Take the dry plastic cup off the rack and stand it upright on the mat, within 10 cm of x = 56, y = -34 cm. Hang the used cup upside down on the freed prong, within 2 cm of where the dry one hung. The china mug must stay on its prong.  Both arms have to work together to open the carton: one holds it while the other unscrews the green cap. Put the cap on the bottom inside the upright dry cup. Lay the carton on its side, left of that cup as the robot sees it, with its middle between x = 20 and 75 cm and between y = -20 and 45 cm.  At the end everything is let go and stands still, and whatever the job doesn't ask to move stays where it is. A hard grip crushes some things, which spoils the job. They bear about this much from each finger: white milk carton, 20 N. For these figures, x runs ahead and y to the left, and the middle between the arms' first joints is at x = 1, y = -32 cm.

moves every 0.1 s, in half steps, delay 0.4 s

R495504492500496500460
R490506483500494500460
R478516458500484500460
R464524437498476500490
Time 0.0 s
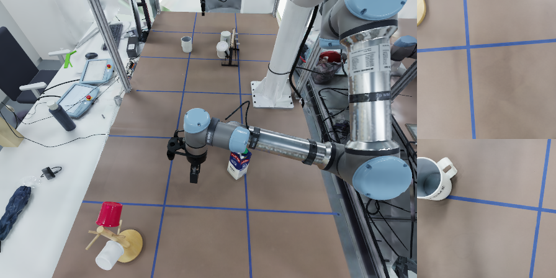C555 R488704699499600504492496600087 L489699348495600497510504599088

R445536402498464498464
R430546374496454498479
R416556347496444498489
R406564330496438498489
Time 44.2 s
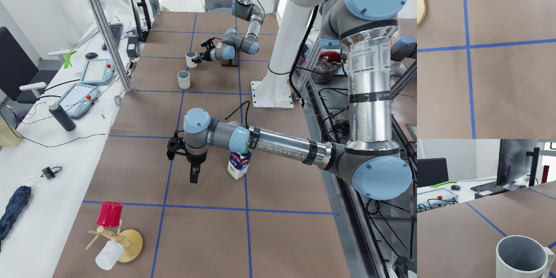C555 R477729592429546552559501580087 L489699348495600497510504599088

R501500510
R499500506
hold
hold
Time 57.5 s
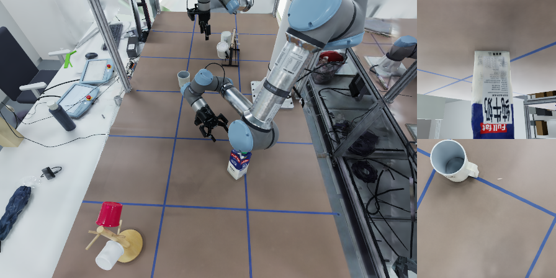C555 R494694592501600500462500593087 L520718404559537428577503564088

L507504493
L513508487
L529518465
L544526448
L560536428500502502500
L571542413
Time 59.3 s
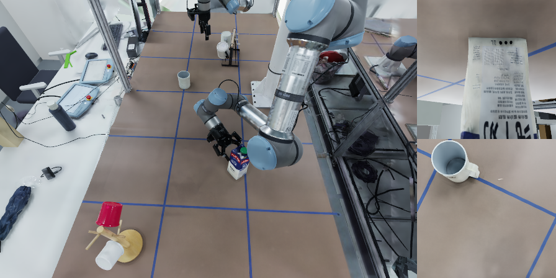C555 R494694592501600500462500593087 L537728382558538428577503563088

L507506491
L504502498
L502502500
hold
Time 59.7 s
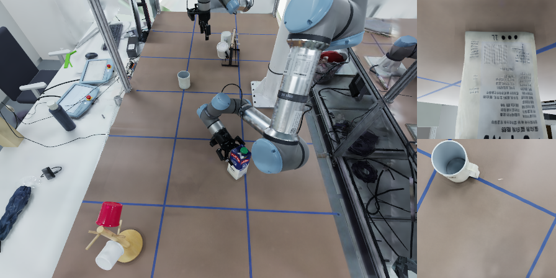C555 R494694592501600500462500593087 L541731378558538428577503563088

hold
hold
hold
L498498500502500500494
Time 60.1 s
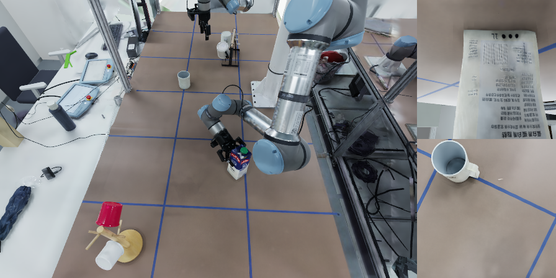C555 R494694592501600500462500593087 L542731377558538428577503563088

L498498500502502498494
L498498500500500500494
hold
L500490500
L500480498
L500470498
L500464498
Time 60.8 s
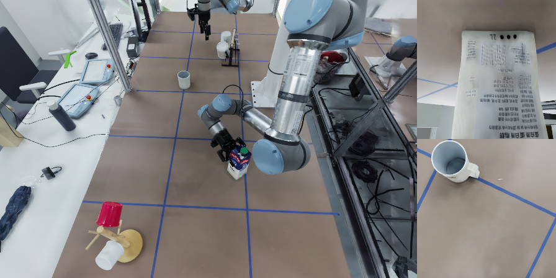C555 R494694592501600500462500593087 L542731377558538428577503563083

L500470498
L500480498
L502488498
L502494498
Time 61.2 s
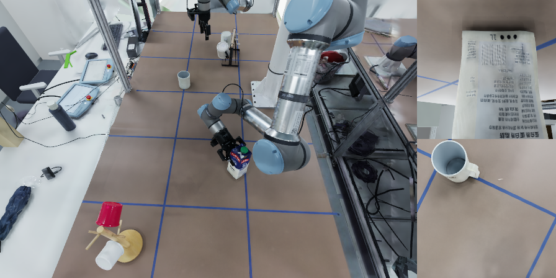C555 R494694592501600500462500593087 L542729377558538428577503563082

hold
hold
hold
hold
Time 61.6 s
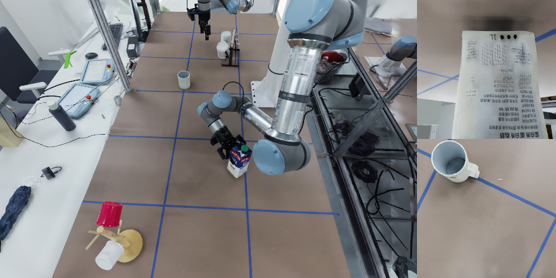C555 R494694592501600500462500593087 L542726377558538428577503563082

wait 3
L495500507500506500500
L487500513500510500500
R501500490500496500461 L473498533500522500500
R502500480500494500461 L458498552500534500500
R502498452500486500461 L437494578500554500500
R503500425500478500490 L417492602500568500500
R504500387500468500476 L399488626500584500500
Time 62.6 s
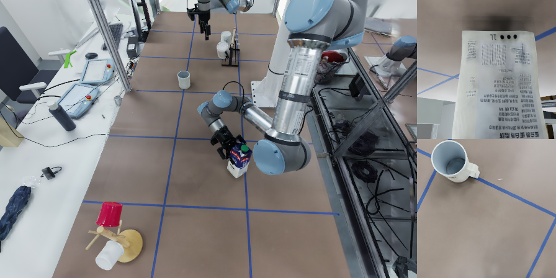C555 R494694592501600500462500593087 L541726378556538426579503561082

R505498355500458500491 L384488645500596498500
R506498325500450500500 L378488662500604498500
R506498303500442500500 L377488674500608498500
R507496289500438500500 L382490685500612500500
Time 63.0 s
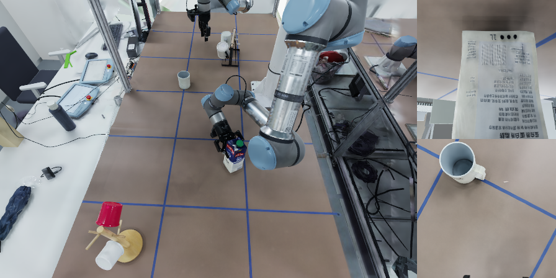C555 R493694586500600500456500590048 L533725387538538415591504542082

R509496282500436500500 L389490693500612500500
R510496278500436500500 L400494702502612500500
R510496276500436500500 L408496709502612500500
R510496274500436500500 L421500718500612500500
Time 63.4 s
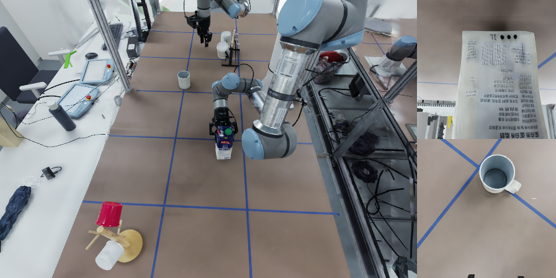C555 R494694565500600500438500579048 L518724405499537407600503500082

R510494274498434500500 L430502723500612500500
R512498276498438500500 L440502728500610500500
R512502280498440500500 L448504732500608502500
R516510298500452500500 L457504719500602502500
